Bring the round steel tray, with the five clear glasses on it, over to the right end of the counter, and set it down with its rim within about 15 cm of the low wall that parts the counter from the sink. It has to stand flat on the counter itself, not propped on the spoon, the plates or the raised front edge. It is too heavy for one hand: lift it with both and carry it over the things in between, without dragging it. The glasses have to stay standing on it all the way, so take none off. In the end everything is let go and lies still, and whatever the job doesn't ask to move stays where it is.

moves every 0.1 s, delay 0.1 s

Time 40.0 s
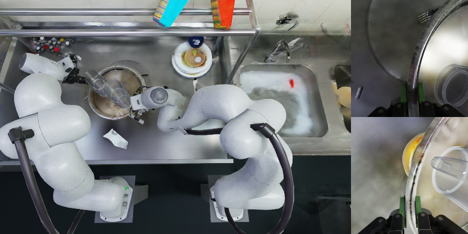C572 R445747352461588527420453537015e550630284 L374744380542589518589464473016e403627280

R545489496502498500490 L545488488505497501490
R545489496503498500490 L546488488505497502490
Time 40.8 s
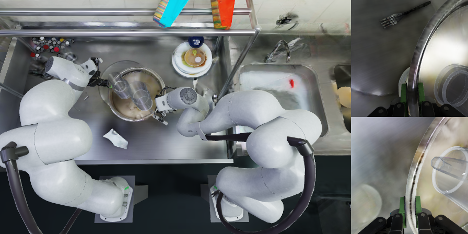C572 R474747350461589525419454535015e568624275 L402744376542589519589463475016e408622270

R539491500503497501490 L539489491506497502490
R539491501503497501490 L540489492506497502490
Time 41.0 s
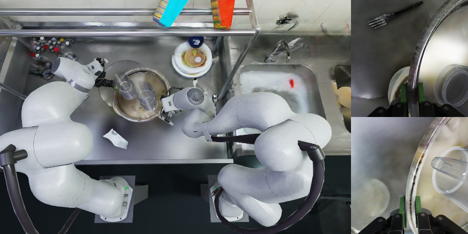C572 R482746349462589526418455535016e572623273 L410744375542589518589463475016e409621268

R539491502503497502490 L539489492506497502490
R536490502503497502490 L536489493506497502490
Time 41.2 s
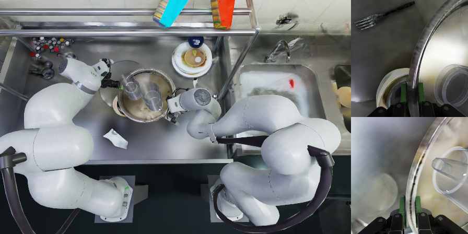C572 R489747348463589526417456534016e576623270 L417744374542589518590463476016e410620267

R536490503502497503490 L537489493506497501490
R537489503502497504490 L537489493507497501490
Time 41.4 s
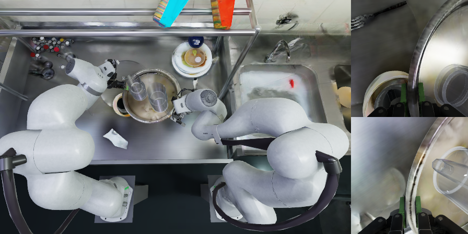C572 R496747348464589527417457534016e579622267 L424744374541589518590463476016e412620266

R534488504501496505490 L535489494507497501490
R536490504501496505490 L536491494507497500490
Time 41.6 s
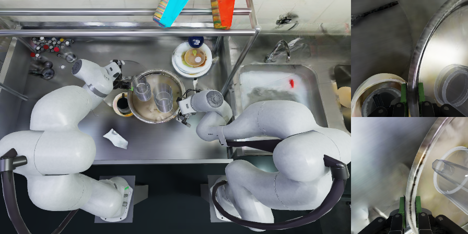C572 R503748348465590526416457534016e584623265 L430745373540590518590464477016e413620265

R537491504501496506490 L537494494507496500490
R531491503502496506490 L532494495507496500490
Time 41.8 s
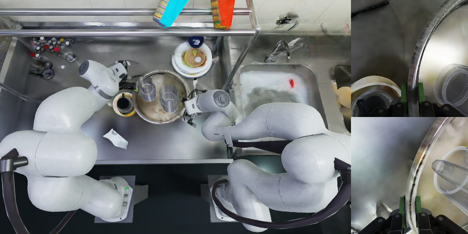C572 R508749347465590526416458533016e588624263 L435745372540590518590464477016e414620264

R530495503502497506490 L532499496507497500490
R530498502502497506490 L532503497507497500490
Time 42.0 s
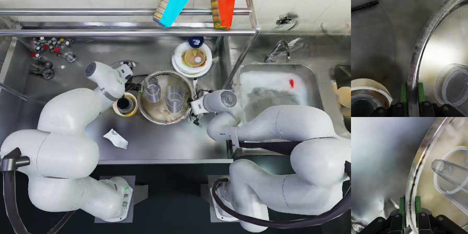C572 R515750347465590525416458533016e594625261 L442746371540590519591464477016e415620264

R523498503502497506490 L525504498506497500490
R523505503502498505490 L526512500506497500490
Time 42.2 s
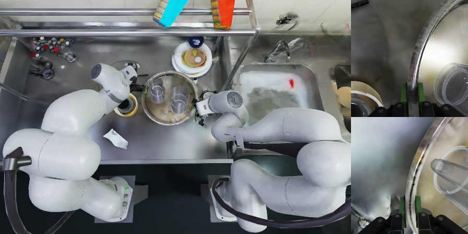C572 R520751347464590525416457532016e597626259 L447747370541589519590464477016e416620264

R523511503502498506490 L526519502506497501490
R516509504502498506490e529519501 L520518504506497501490
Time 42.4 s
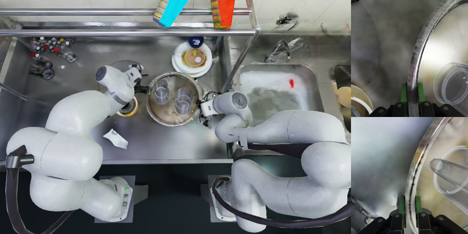C572 R527754346465590525415458532016e601628258 L454749368541589519590463478016e419620265

R514515504502498506490 L518524506506498502490
R510520505503499507490 L515529508507498502490
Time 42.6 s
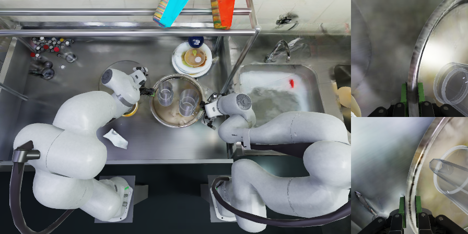C572 R532758345465591524415459532016e603629259 L459753367542589519590462479016e421622267

R502515507503499507490 L507523511507499502490
R499521508503499506490 L504529513507499503490
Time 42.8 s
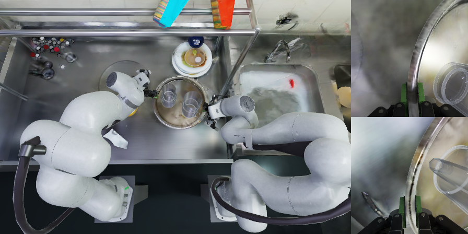C572 R536762345464590524415458532016e604630260 L462758366542589520590462479016e423623270

R497525509503499505490 L502534514507499503490
R493529511504498505490 L498538515507498503490
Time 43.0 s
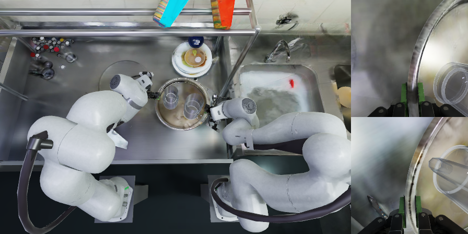C572 R537766344463590524416457533016e604631263 L464761366542588519590462478016e425625272

R491530512504498504490 L495539514506498503490
R488523512503498503490 L492532514506498503490
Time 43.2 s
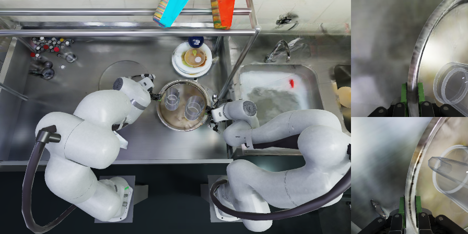C572 R539773344462589524417456533016e602634270 L466768366543588520590462478016e428628276

R485518512504498503490 L490526514506498504490
R484513512504498503490 L488521514506498504490
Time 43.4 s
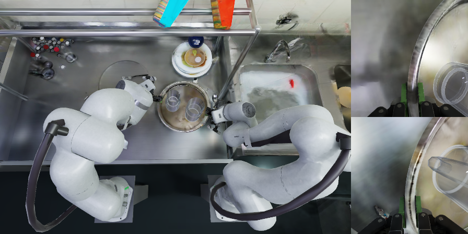C572 R540776344462590524416456533016e600635274 L466772366543588520590461478016e429630279

R483511510504498504490 L487518512506498504490
R482508508503498504490 L487515510505498504490
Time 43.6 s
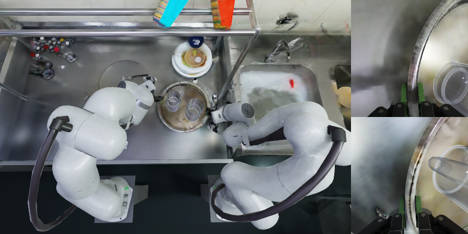C572 R540779345463589525416456532016e597636279 L466775367543588520589461478016e430632282

R482507506502498504490 L487514509505498504490
R482507506502499504490 L487512509505498505490
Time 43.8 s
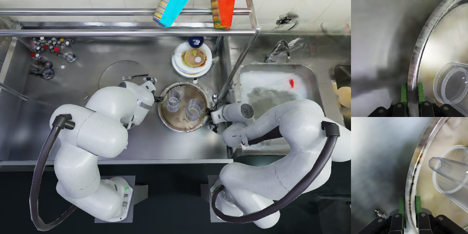C572 R540781346463590525416456532016e596636280 L466776367544588520589461478016e430633283

R482507505502499504490 L487512509505498505490
R481506505502499504490 L486512508505498505490
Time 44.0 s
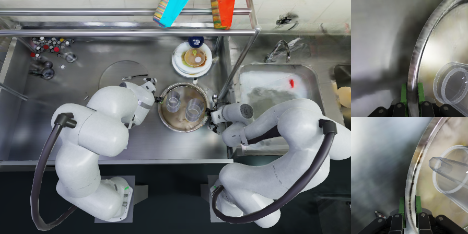C572 R540782346463590525416456532016e595637282 L466778367544588520589461478016e431634284

R481506505502499504490 L486511508505498505490
R482505505502499504490 L486511507505498505490
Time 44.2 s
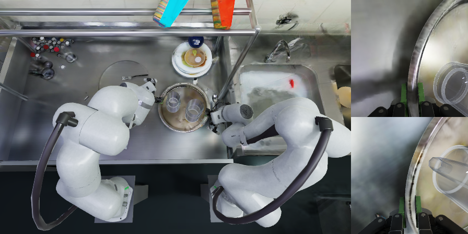C572 R540783346463590525416457532016e594637283 L466779367543588520589461478016e431634284

R482503505502499504490 L487508507506498505490
R482501505502499504490 L487506507506498505490
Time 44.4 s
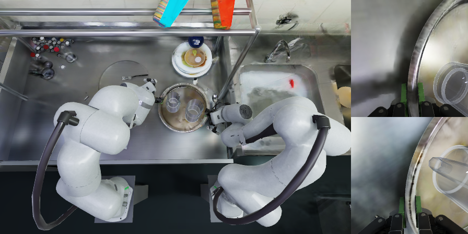C572 R540784346463590525416457532016e594638284 L466780368543588520589461478016e431635285

R483499504502499504490 L487504507505498505490
R483499504502499504490 L487503506505498504490
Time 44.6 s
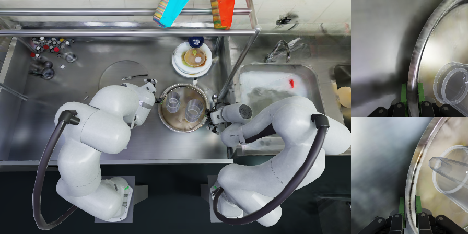C572 R540785346463590525416457532016e593638285 L466781368543588521589461478016e431635286

R483498504502498504490 L487503506505498504490
R482498504502498504490 L487503506505498504490
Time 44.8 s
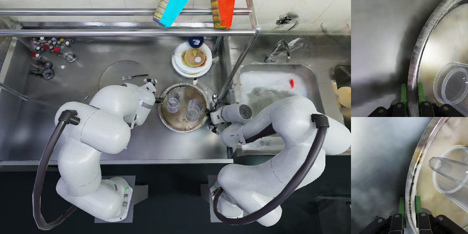C572 R539784346463589525416456532016e593638285 L466781368543587522589461478016e431635286

R484499503502499504490e497506508 L488503505504498504490
R486499502502499503490 L491503503502499504490
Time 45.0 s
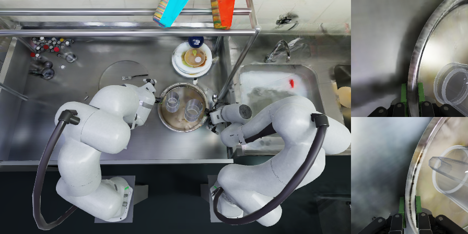C572 R538784347461589525416455531016e593639286 L464781369542588524590463478016e431636286

R491499501 L495502501
R495498500
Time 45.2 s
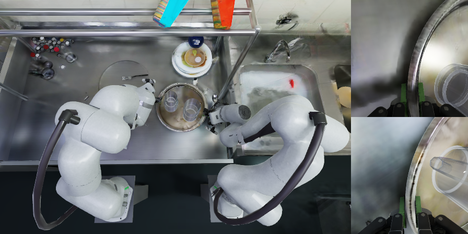C572 R536785347460588526417453530016e593640287 L463781369540588525591465478016e431636286

R498497500 L502500499
R499497500 L503500499
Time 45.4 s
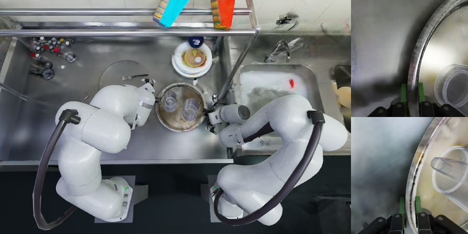C572 R535785347460588526417453530015e593640288 L462782369539588525591466479016e431636286

R500497500 L504499499
R500497500 L504499499
R500497500 L504499499
R500497500 L504499499
R500497500 L504500499
R500497499 L504500499
R500497499 L504500499
R500497499 L504500499
R503495498500500500527 L499498499500501500528
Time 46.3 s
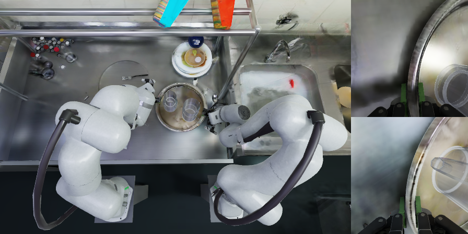C572 R535785347459588526417453530015e593640288 L462782370539588525591466479016e431636286

R507494496500500500527 L495497500500501500528
R507494496500500500527 L495497500500501500528
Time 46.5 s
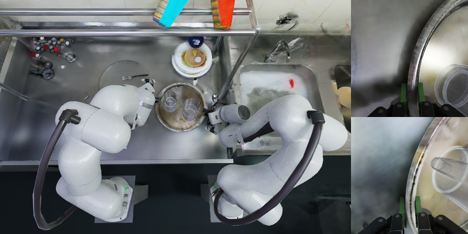C572 R535784347459587527417452529025e593640288 L463781370539588526591466478024e431636286

R510497494499500499518 L493498498499501500520
R517495491498501498500 L487496493498500501507
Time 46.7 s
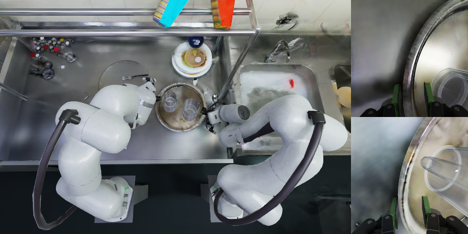C572 R533783348457586528418450528042e593640287 L464779372540588527591465477044e431636286

R521491488497501497500 L484493489
R526479485497501497500 L480480486
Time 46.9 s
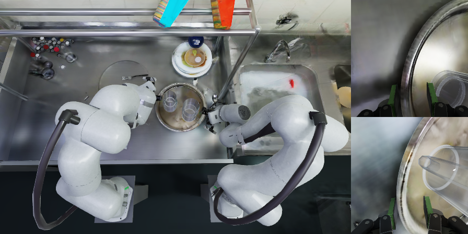C572 R533782348457586528418450528043e594640286 L464779372540587527591465478044e431635286

R529469482497501496500 L477468481497501502500
R535459479496501495500 L471455478497501502500
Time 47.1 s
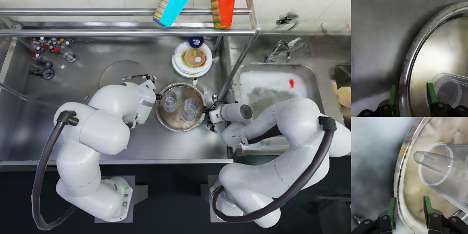C572 R533775349455584529419448527043e601639279 L465774374541587528591465478044e430633283

R541455476495501494500e557495397 L466447475496502502500
R541449477495501495500e554503390 L462440475496502502500
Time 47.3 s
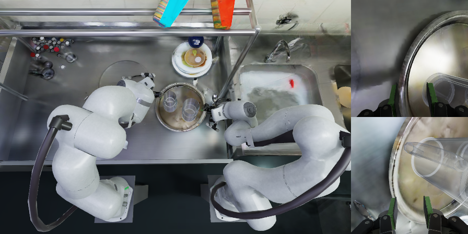C572 R536769349457585529419449528043e606637271 L463769374540587529591465478044e428630280

R537443481496499497500e550515390 L460437476496502502500
R529449485496499500500e543522408 L464450475495501502500
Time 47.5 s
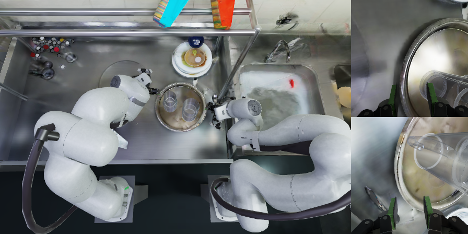C572 R541761348461587529417453530043e611635258 L460758375541587529591465477044e424626274

R522458488497498503500 L469464474495501502500
R512479487496497504500 L476486474495501502500
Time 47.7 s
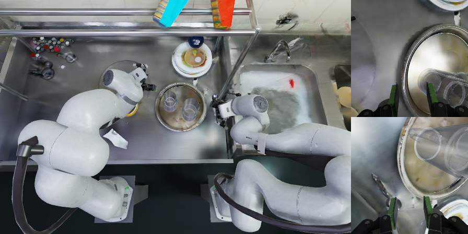C572 R547750348463588531416455530043e617637243 L456745375542586530591464477044e419621266

R505495485495497504500 L480503476495501503500
R501505484495497503500 L483513478494501504500
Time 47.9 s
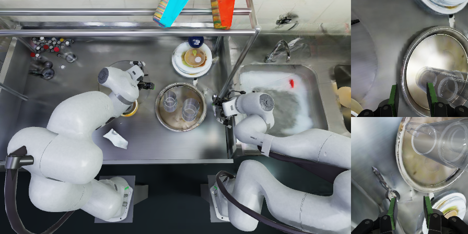C572 R547747348462587531417453530043e619639238 L455743374542586530590463477044e418620263

R502509485495497501500 L484516480494501504500
R505511485495497500500 L485515481495501504500
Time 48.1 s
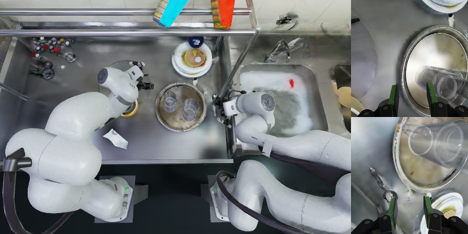C572 R546746348460586531418451530043e621640237 L455743373542586529590464478044e418619262

R506511485495497500500 L485515482495502504500
R506509487496498500500 L486512484496502503500
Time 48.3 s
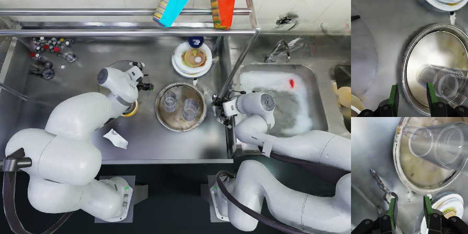C572 R546747347460587529417452530043e621640237 L454744372541587528591464478044e417619262

R505506491497498501500 L491507489497501502500
R503503494 L496501495
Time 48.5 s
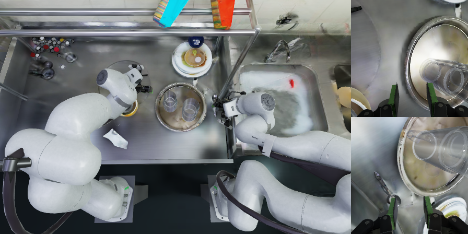C572 R548748345461588527417454530043e621641236 L451747369540588525591465478044e417619262

R500501498 L500497498
L502496500
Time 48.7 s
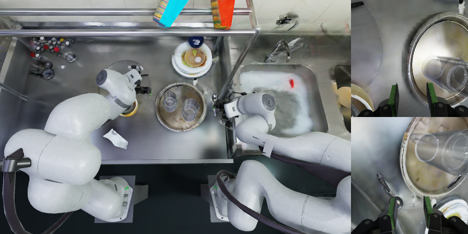C572 R548749344460588526417453530043e622641236 L451747368539589525591466479044e417619262

L501497500
hold
